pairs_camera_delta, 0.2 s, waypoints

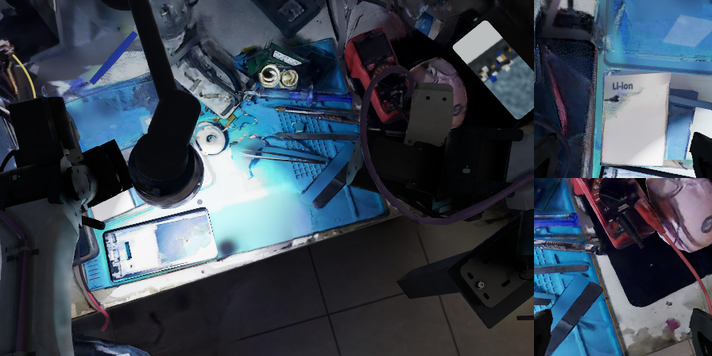R 191 -42 793, 1 -29 96, 100 8 2, 89. L -255 7 814, -13 -3 99, 89 -44 10, 83. Camera 875, 0 -23 -97

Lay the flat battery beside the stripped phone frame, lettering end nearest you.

R: position x=-1 y=+0 z=+0 rotation rx=-0.1 ry=-0.1 rz=+0.0 grip=+1 | L: position x=+4 y=-9 z=+33 rotation rx=-2.0 ry=+1.1 rz=+0.3 grip=-1
